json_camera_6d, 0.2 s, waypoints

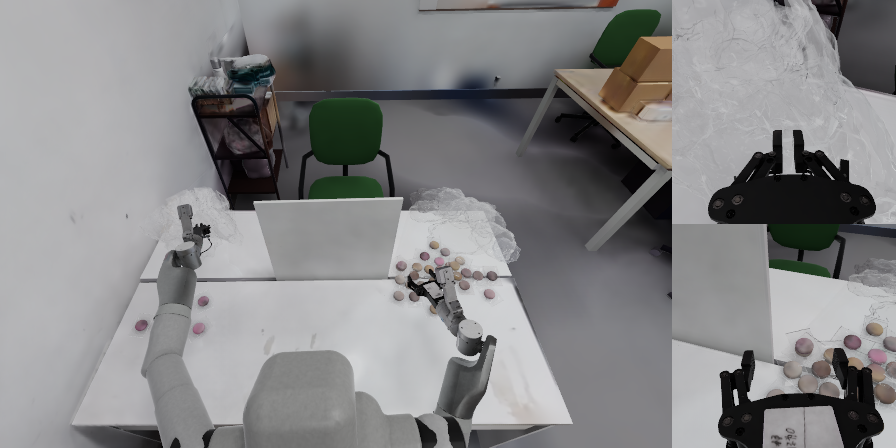R 279 173 1034, -27 -50 82, 96 -25 17, 70. L -534 10 1235, -26 -38 89, 96 -23 18, 9. Camera 1124, -2 -66 -75
{"right": {"position": [0.279, 0.173, 1.034], "rotation": [-0.118, -0.829, -0.547, 0.955, -0.246, 0.166], "gripper": 0.070}, "left": {"position": [-0.534, 0.010, 1.235], "rotation": [-0.135, -0.895, -0.425, 0.956, -0.230, 0.180], "gripper": 0.009}}

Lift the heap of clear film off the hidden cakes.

{"right": {"position": [0.279, 0.173, 1.034], "rotation": [-0.118, -0.829, -0.547, 0.955, -0.246, 0.166], "gripper": 0.070}, "left": {"position": [-0.533, 0.010, 1.237], "rotation": [-0.133, -0.896, -0.423, 0.957, -0.227, 0.180], "gripper": 0.000}}
